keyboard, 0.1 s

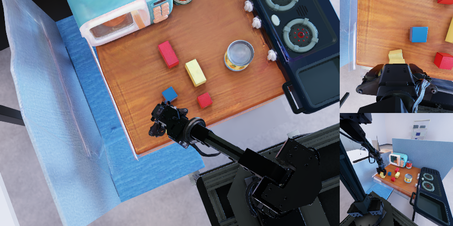R -5 900 76, 0 100 0, 84 0 55, 47. Camera 956, 0 99 11, 100 0 0

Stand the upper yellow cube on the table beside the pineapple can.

> d1 f1 x30
